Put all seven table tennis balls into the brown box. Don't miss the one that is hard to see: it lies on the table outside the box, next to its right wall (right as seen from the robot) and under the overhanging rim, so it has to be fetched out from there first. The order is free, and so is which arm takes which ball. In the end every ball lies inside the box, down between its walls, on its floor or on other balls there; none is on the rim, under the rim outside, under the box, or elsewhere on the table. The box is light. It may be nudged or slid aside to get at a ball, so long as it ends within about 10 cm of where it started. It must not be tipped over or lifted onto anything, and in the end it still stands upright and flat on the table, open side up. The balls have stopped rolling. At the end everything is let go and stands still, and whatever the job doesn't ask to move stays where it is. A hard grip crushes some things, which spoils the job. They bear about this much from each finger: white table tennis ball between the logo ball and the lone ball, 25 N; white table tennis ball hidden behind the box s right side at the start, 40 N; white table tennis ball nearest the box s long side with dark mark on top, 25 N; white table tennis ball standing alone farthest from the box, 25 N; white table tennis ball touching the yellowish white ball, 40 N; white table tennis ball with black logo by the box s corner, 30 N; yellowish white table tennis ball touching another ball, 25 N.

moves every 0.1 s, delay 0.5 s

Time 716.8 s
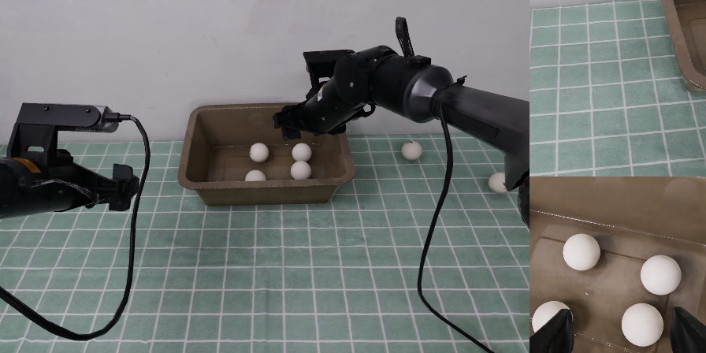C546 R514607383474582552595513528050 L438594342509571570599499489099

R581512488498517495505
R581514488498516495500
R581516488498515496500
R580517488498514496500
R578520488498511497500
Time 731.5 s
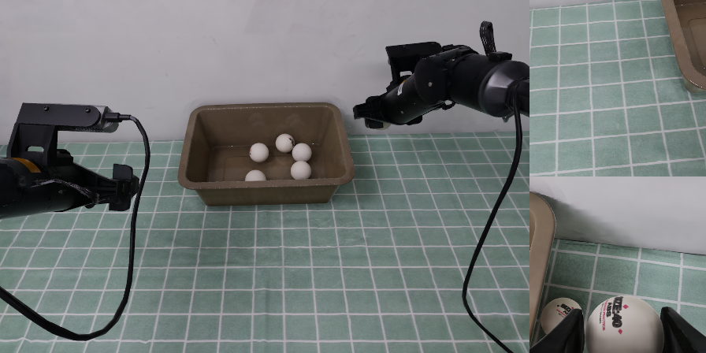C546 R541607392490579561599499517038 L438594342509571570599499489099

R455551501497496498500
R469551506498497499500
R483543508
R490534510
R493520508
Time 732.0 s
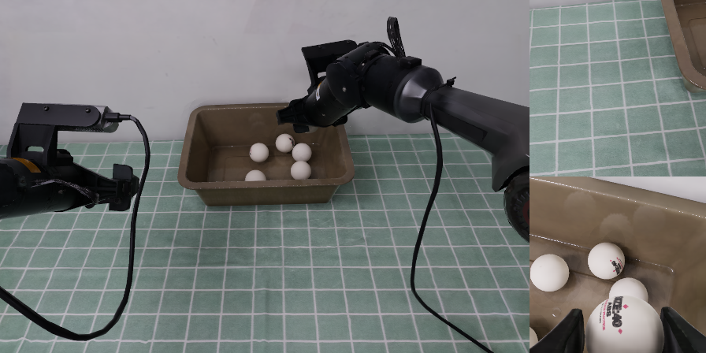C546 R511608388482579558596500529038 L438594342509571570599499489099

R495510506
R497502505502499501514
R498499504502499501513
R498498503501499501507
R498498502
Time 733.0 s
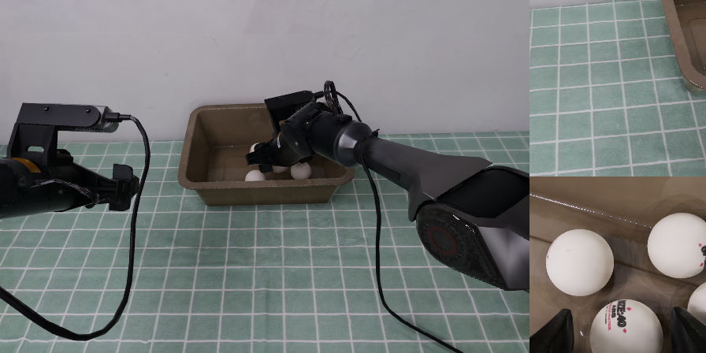C546 R500631391481581555595500532050 L438594342509571570599499489099

hold
hold
hold
R502493499
R503487498
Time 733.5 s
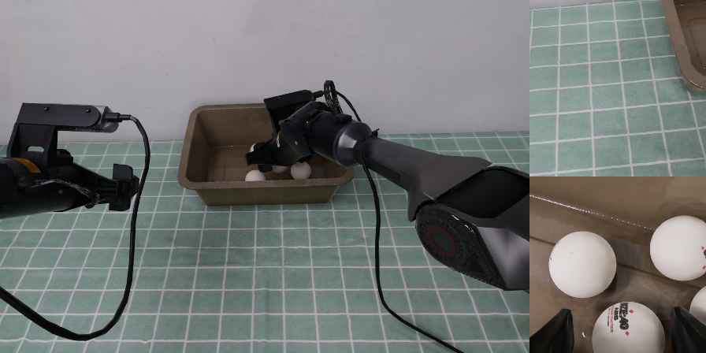C546 R499631391481581555594500533050 L438594342509571570599499489099

R512470494501499500500
R522457491501498500500
R532455491502493499500
R537458493503489500500
R536469494504486500500
R533477495504485500500
R528483496505484500500
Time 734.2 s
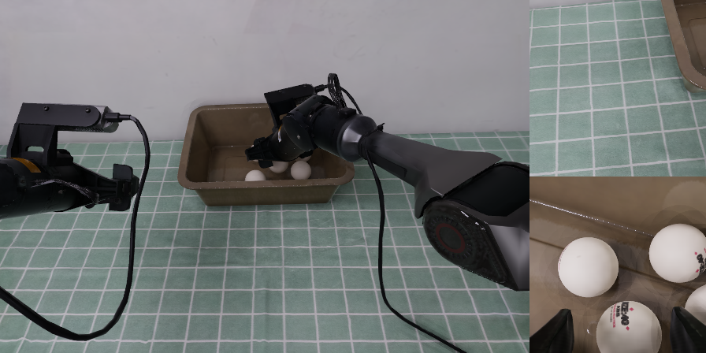C546 R500626390480580556594500534050 L438594342509571570599499489099

R526485496505484500500
R525487497505484501500
R525488497505484501500
R527490497504483501500
R528492494503482500500
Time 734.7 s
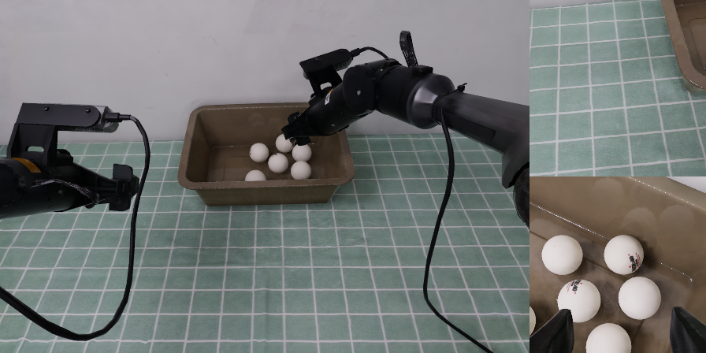C546 R514610388470578555587499550050 L438594342509571570599499489099

R531496493503479501500
R534498492504477501500
R538505494505474501505
R540513497505472501505
R531529499505472502500
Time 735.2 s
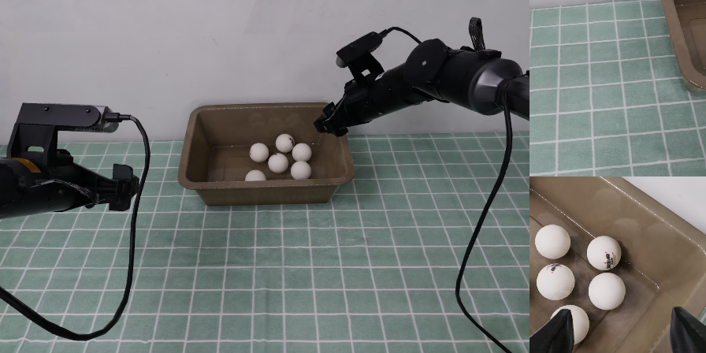C546 R525604388456572553574495568050 L438594342509571570599499489099

R521542499504473502500
R505548499503478503500
R494548499502483503500
R489534498500489503500
R488522497499493502500
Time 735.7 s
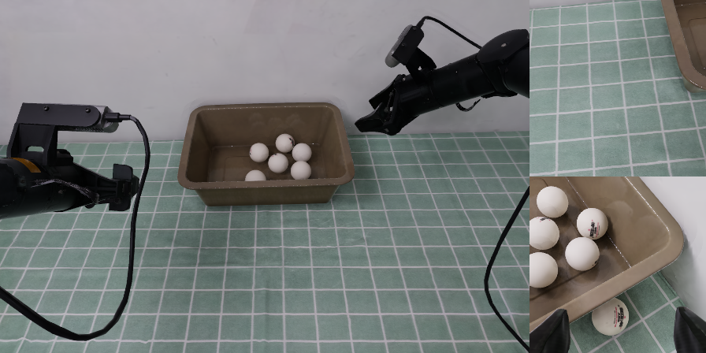C546 R541605389441568544549487586054 L438594342509571570599499489099

R490508496499496502500
R492502495499497502500
R493499495499498502500
R494500495498498502500
R495500495498498502500
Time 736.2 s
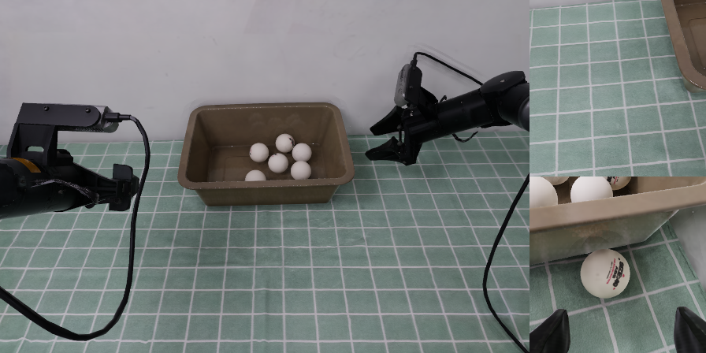C546 R545623391432566532529484594054 L438594342509571570599499489099

R495500495498498502500
R495500495
R496500496
R498500498
hold
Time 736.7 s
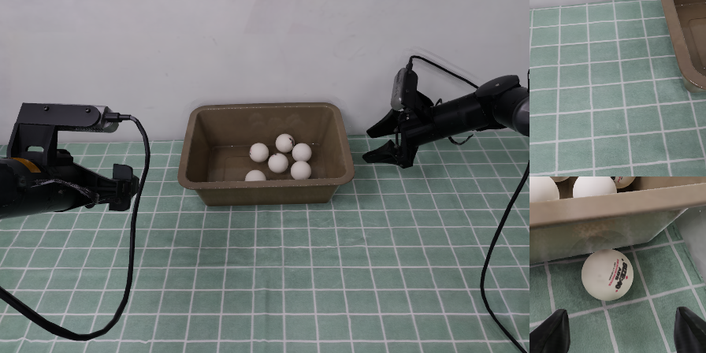C546 R544625391431565532527483595054 L438594342509571570599499489099

hold
hold
hold
R497503502
R493506503
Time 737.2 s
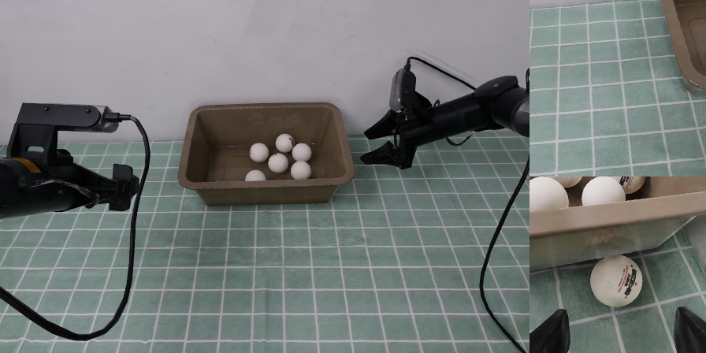C546 R543624390429565529526485595054 L438594342509571570599499489099

R486511504
R482514506
R481514508
R483513510
R486511510
R489510510501503500500
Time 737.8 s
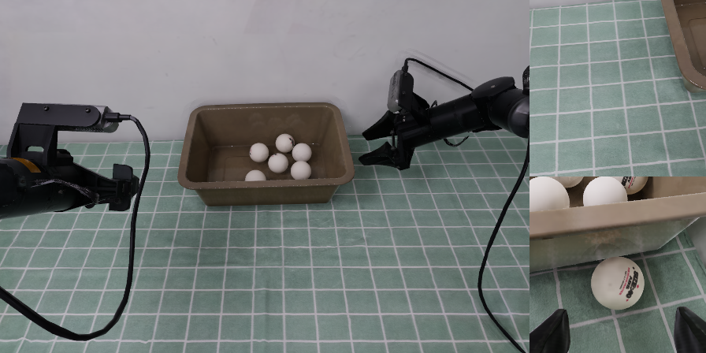C546 R541626390429564528525485596054 L438594342509571570599499489099

R492508509501503500500
R494507508
R497504507
R499502506
R500501506
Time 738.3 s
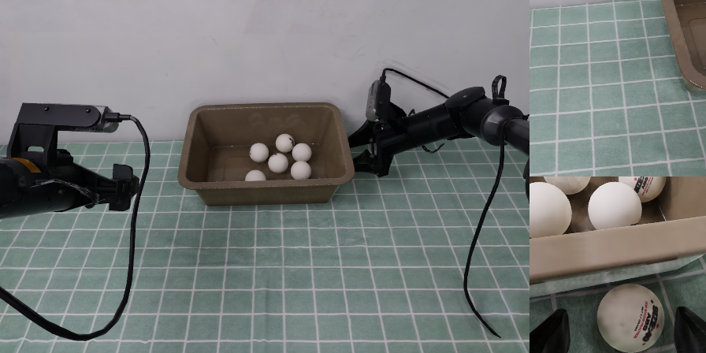C546 R533632392428564527523486596054 L438594342509571570599499489099

R501501506
R501501505501502499495
R501501504501502499495
R501501504501502499492
R501501504501502499492
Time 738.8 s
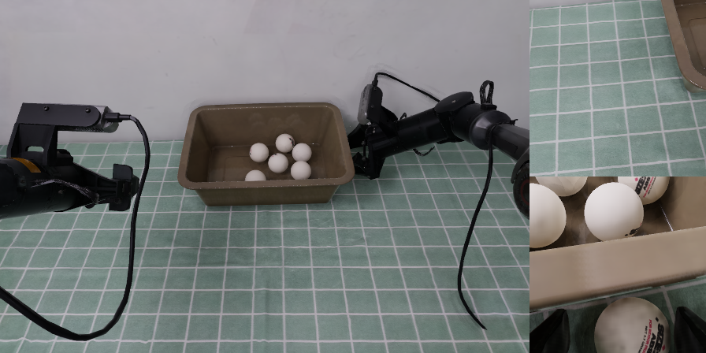C546 R531633393428564527524486596055 L438594342509571570599499489099

R501500503500502499492
R501500502500501500492
R501500501500501500492
R501500501501500499492
R501501500500500500492
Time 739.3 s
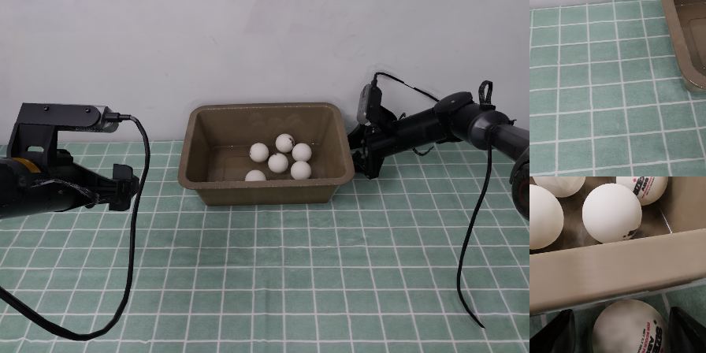C546 R531634393428564528524486596046 L438594342509571570599499489099

R500500500500500500495
R505496498500500500506
R510491496
R521477490
R532463485
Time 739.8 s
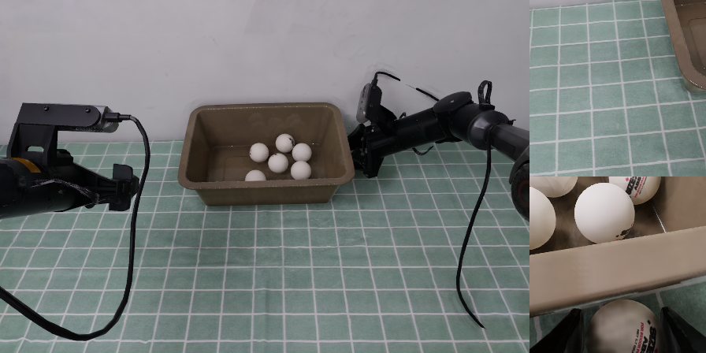C546 R531634394429564529526485595038 L438594342509571570599499489099

R534447480499502501500
R530438475498504502500
R508439474496506503500
R490444475495508504500
R465454480493511506500
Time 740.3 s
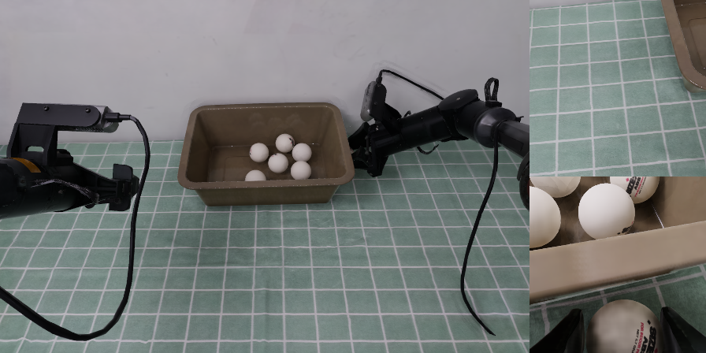C546 R534630393430564530527486595038 L438594342509571570599499489099

R446463485492514507500
R432477493492517508500
R427486498491519509500
R426499504491521509500
R427508507491522510500
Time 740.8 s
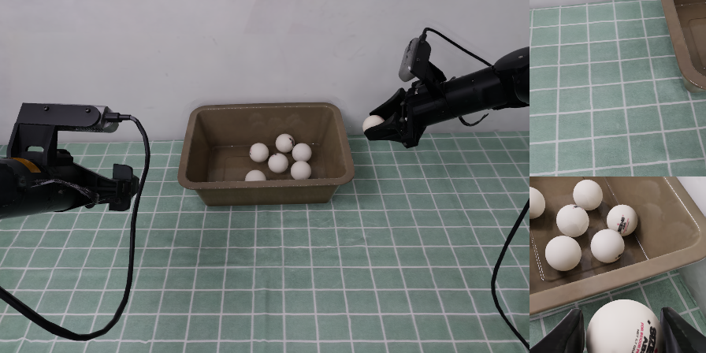C546 R538603384430562535538490592038 L438594342509571570599499489099

R432521511492521509500
R435531515492520508500
R444538518494517506500
R451541519495515505500
R462540517497511504500
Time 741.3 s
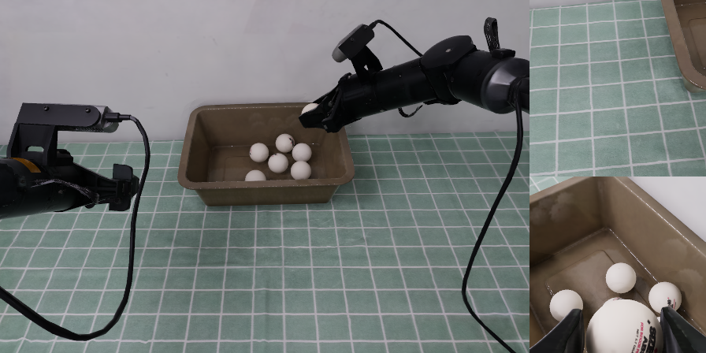C546 R507598383434559545560506580038 L438594342509571570599499489099

R471538517498508503500
R480531515500505501500
R486525513501504501500
R492515509
R495507507
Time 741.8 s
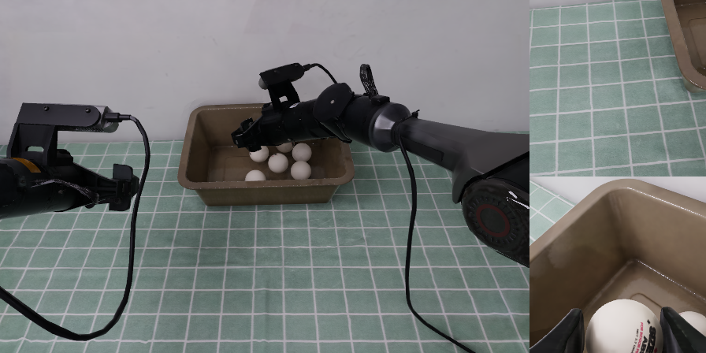C546 R483613388439559553574519565038 L438594342509571570599499489099

R497501505502500500514
R498498504502500500513
R499498503502500499507
R500498502
R500499502
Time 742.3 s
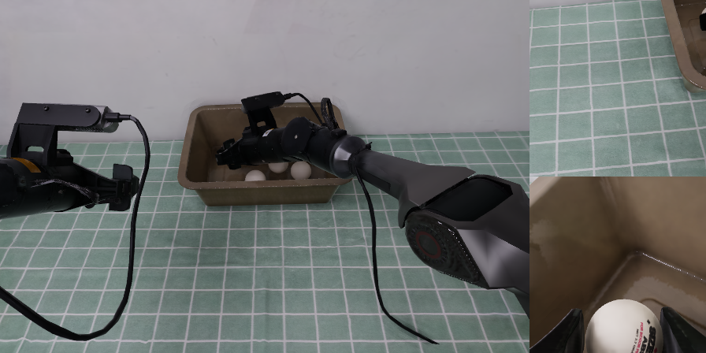C546 R476627392441560555578522559038 L438594342509571570599499489099

hold
R499498501
hold
hold
hold
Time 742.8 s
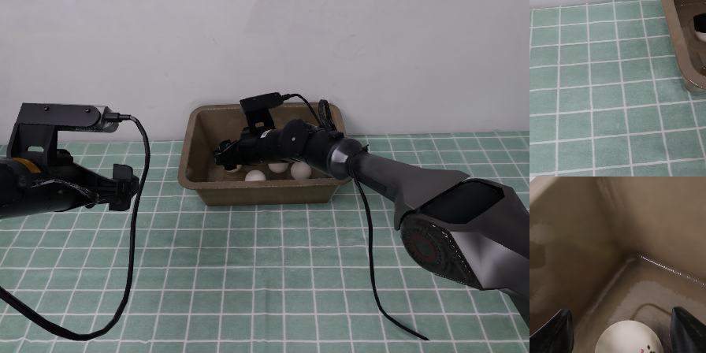C546 R476627393442559556578522559050 L438594342509571570599499489099

hold
hold
hold
R503494498
R505488496
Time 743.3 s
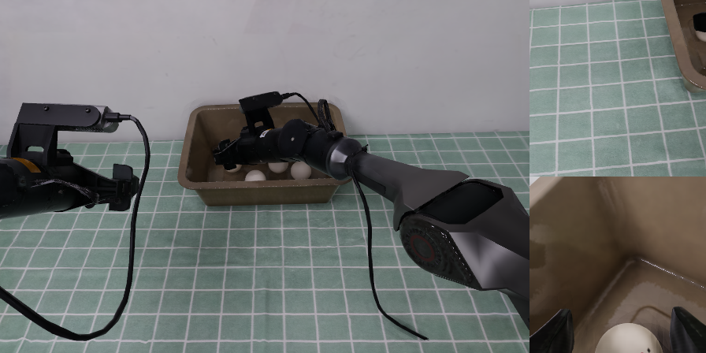C546 R476627393442559556578521559050 L438594342509571570599499489099

R517474489500501500500
R528461484500503499500
R542454478501506499500
R555453477501509498500
R565460475501512497500
R568467474500514496500
R564476475499515495500
R559481478499514495500
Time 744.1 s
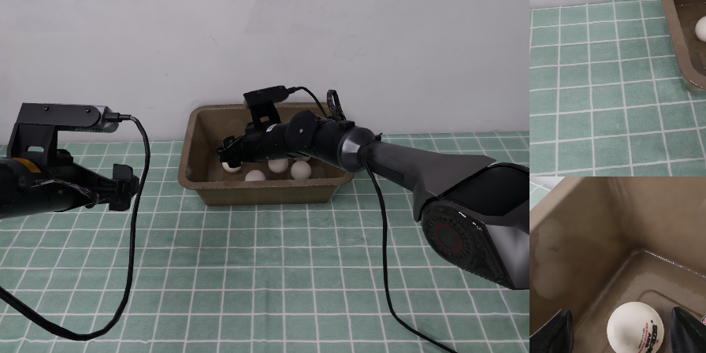C546 R480620388443561555578520559050 L438594342509571570599499489099

R554486480499513495513
R551488480499512496513
R555489478499514496517
R559489476499515495511
R567490472498516494516
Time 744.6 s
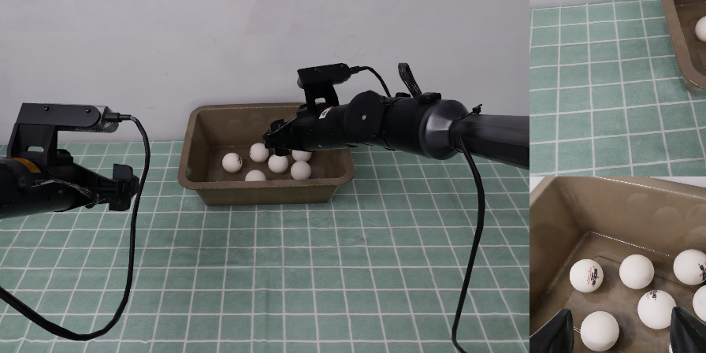C546 R504604377456564563588516545050 L438594342509571570599499489099

R573492468497517493512
R577495465497517493515
R578497464497516493510
R578500464497514494511
R577501464497512494507
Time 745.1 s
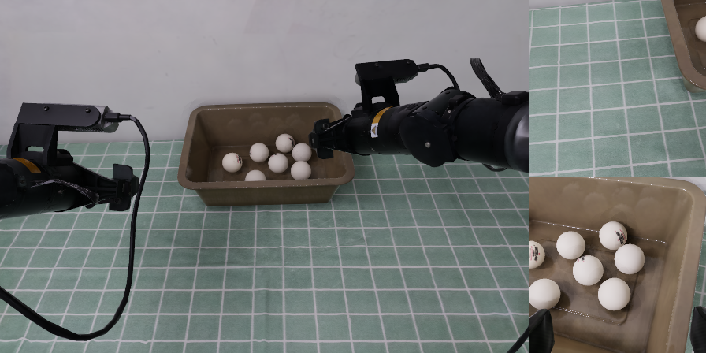C546 R526597367472566570595510528076 L438594342509571570599499489099

R566503467497509495500
R555505470496506497500
R540506476497503498500
R529506481497501499500
R518506486
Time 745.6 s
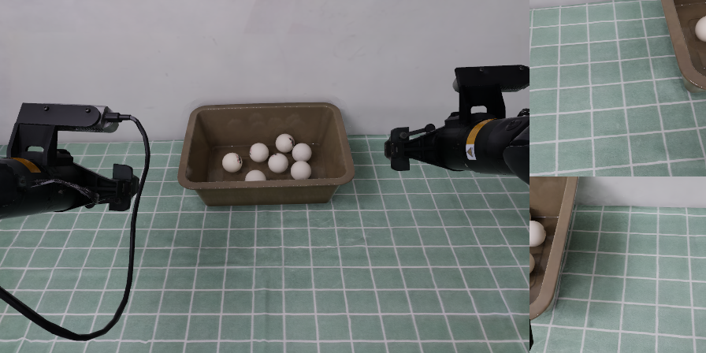C546 R559592353495568573600502506099 L438594342509571570599499489099

R512505490
R506505493
R504505494
R503505494
R503505495
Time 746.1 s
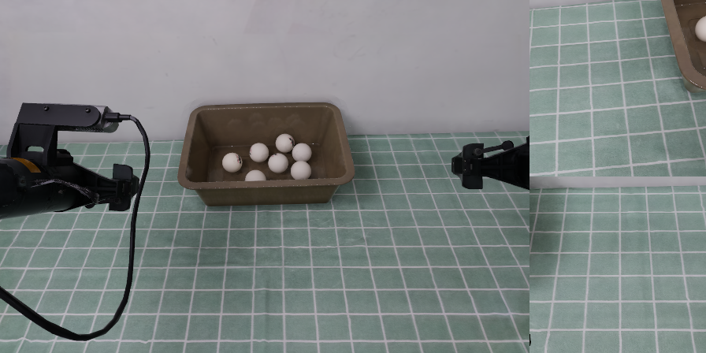C546 R575592345500570572600499500099 L438594342509571570599499489099

R502505495
R502505495
R502504496
R501503497
R500502498
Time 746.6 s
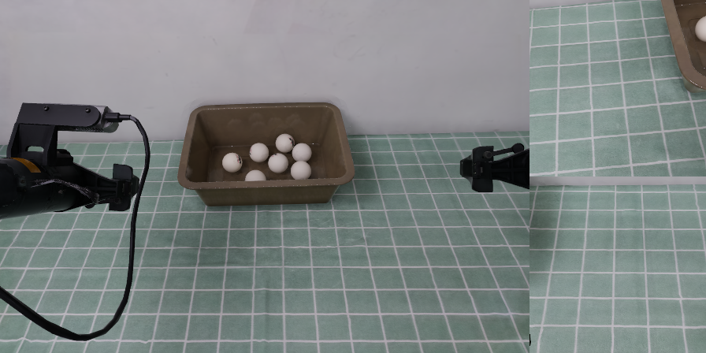C546 R577592344500570572600499501099 L438594342509571570599499489099

hold
hold
hold
hold
hold
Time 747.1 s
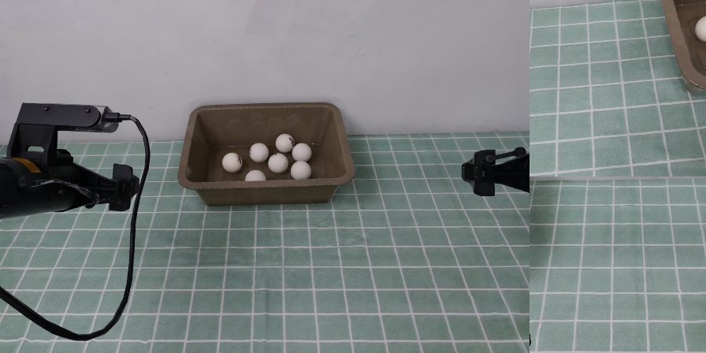C546 R577593343500570571600499501099 L438594342509571570599499489099

hold
hold
hold
hold
hold
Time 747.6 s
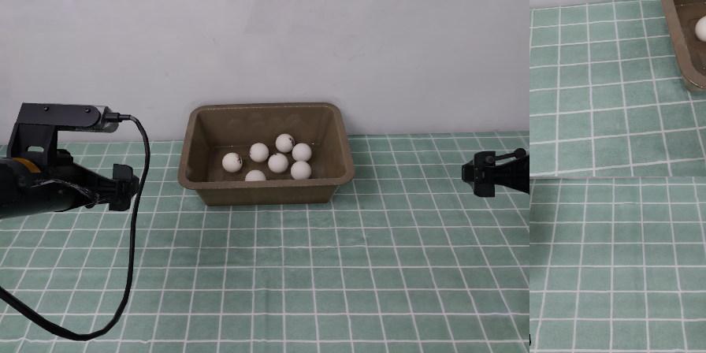C546 R577593343500571571600499501099 L438594342509571570599499489099

hold
hold
hold
hold
hold
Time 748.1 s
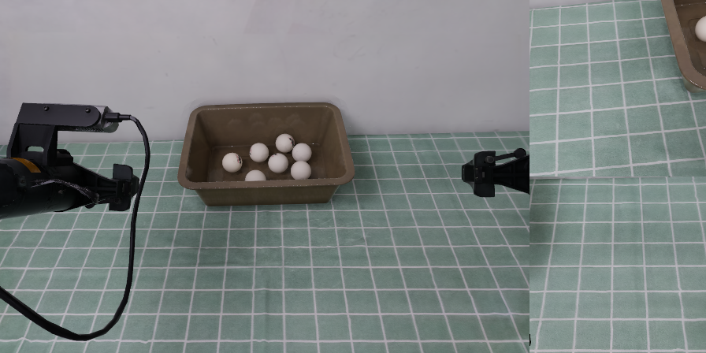C546 R577594343500571571600500500099 L438594342509571570599499489099

done
